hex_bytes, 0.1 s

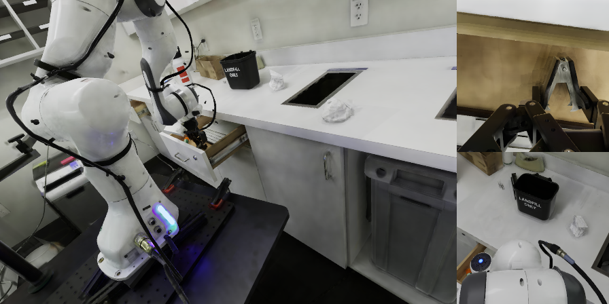R -294 503 941, 6 100 8, -74 -1 68, 47. Camera 373, -16 52 84, 96 30 0

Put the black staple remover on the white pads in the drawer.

7F78018047FC7F57F6EB1
